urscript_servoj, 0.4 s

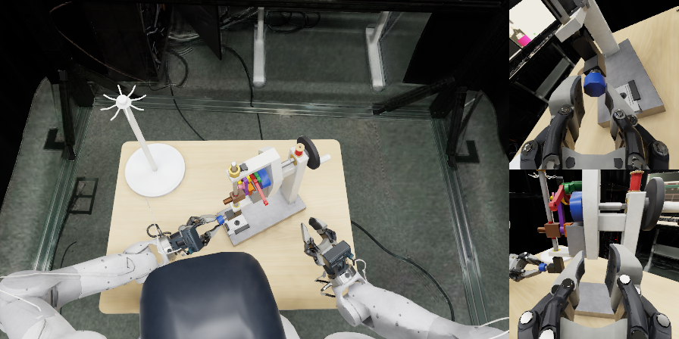R joints -68 -1 9 -124 -31 15 -58, 353 -211 260, 80 53 28, 56 -83 0, 24. L joints 47 -46 7 -88 65 19 36, 403 38 127, 48 -88 1, -74 -41 -53, 24. Camera 17 -44 1255, 44 -3 -90, -1 -100 2
servoj([-1.1788, -0.0262, 0.1617, -2.1678, -0.5400, 0.2661, -1.0045]) # right
rq_move(206) # right
servoj([0.8171, -0.7982, 0.1279, -1.5391, 1.1365, 0.3344, 0.6244]) # left
rq_move(206) # left

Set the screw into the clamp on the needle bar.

servoj([0.7463, -0.8128, 0.2287, -1.5376, 1.5659, 0.6409, 0.4001]) # left
rq_move(221) # left
